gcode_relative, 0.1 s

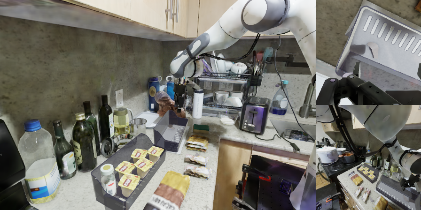R 625 -296 146, 8 0 -100, -62 78 -5, 88. Camera 200 578 487, 52 -80 -31, -84 -55 1

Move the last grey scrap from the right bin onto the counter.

G91 G1 X0.0 Y-0.3 Z-0.6 A-0.1 B0.0 C0.0 S87.4
